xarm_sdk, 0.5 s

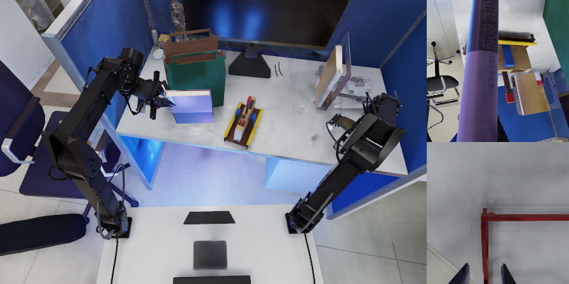R 277 -539 58, 0 -1 -100, 68 -73 1, 25. L 357 109 231, 11 -71 -69, 98 -3 19, 19. Camera -164 0 858, 50 -2 -86, -3 -100 1
right.set_servo_cartesian([276.6, -538.8, 57.9, 179.5, 0.5, 42.7])
right.set_gripper_position(243)
left.set_servo_cartesian([356.8, 108.7, 230.6, 164.9, 44.1, 77.9])
left.set_gripper_position(186)

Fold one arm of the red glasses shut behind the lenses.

right.set_servo_cartesian([249.8, -582.5, 82.4, 194.4, -2.0, 8.2])
right.set_gripper_position(758)
left.set_servo_cartesian([356.8, 108.7, 230.6, 164.9, 44.0, 77.8])
left.set_gripper_position(0)
